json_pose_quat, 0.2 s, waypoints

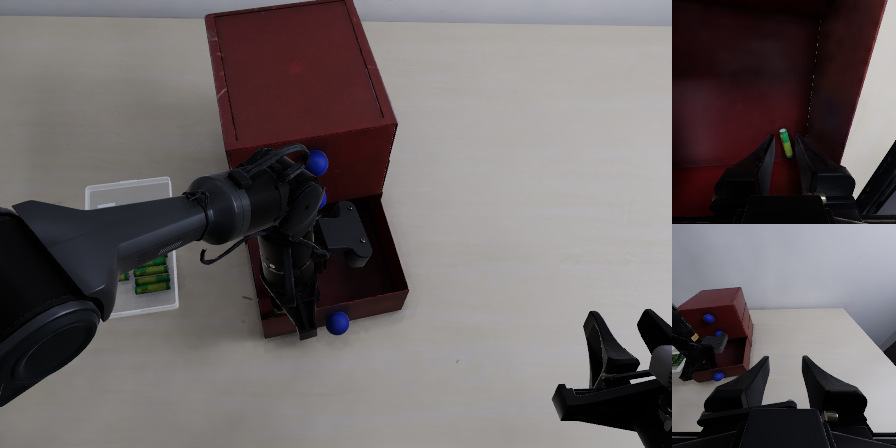R 175 -286 244, 91 8 -41, 8 -100 -2, 41. L 267 3 25, -12 -5 -99, -94 -31 13, 26. Camera 14 -19 722, 46 -3 -89, 3 -100 5
{"right": {"position": [0.175, -0.286, 0.244], "rotation": [0.029, -0.839, -0.028, -0.542], "gripper": 0.041}, "left": {"position": [0.267, 0.003, 0.025], "rotation": [0.056, 0.809, -0.584, -0.036], "gripper": 0.026}}

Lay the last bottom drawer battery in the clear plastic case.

{"right": {"rotation": [0.029, -0.840, -0.027, -0.542], "gripper": 0.042}, "left": {"position": [0.264, 0.003, 0.020], "rotation": [0.061, 0.811, -0.580, -0.038]}}
